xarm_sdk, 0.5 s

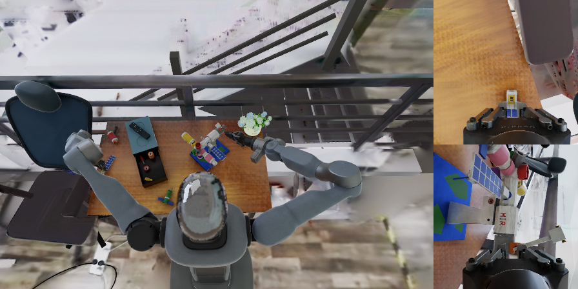R 549 -101 197, 56 76 -33, 16 30 94, 18. L 431 606 17, -5 -2 -100, 32 95 -4, 17. Camera -157 -35 1370, 48 -1 -88, -2 -100 0
right.set_servo_cartesian([548.6, -101.1, 196.9, 109.5, 2.5, 144.7])
right.set_gripper_position(150)
left.set_servo_cartesian([431.4, 606.1, 16.7, -177.7, -2.5, 161.1])
left.set_gripper_position(138)

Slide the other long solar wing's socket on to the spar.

right.set_servo_cartesian([525.6, -95.1, 186.9, 104.0, 1.4, 149.9])
right.set_gripper_position(297)
left.set_servo_cartesian([428.4, 606.9, 44.5, -177.9, -2.0, 161.2])
left.set_gripper_position(0)
